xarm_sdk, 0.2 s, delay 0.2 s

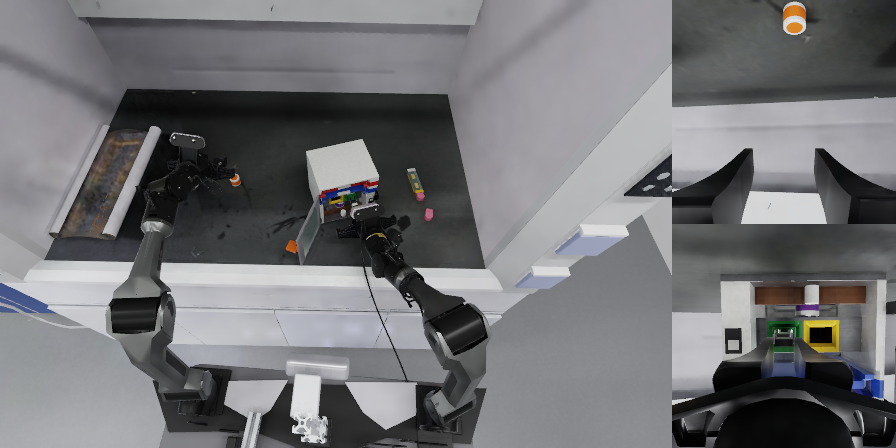R 468 -76 76, 88 32 -36, -34 94 1, 18. L 522 309 202, 84 -11 -53, 12 99 0, 46. Camera -86 -37 940, 51 2 -86, 6 -100 1
right.set_servo_cartesian([468.3, -75.9, 75.9, 178.7, 68.6, -161.6])
right.set_gripper_position(175)
left.set_servo_cartesian([522.1, 309.0, 201.7, -179.7, 57.9, 173.1])
left.set_gripper_position(454)

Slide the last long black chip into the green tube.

right.set_servo_cartesian([473.7, -73.8, 75.7, 179.5, 68.5, -160.5])
right.set_gripper_position(0)
left.set_servo_cartesian([522.1, 308.9, 201.7, -179.6, 57.9, 173.2])
left.set_gripper_position(456)
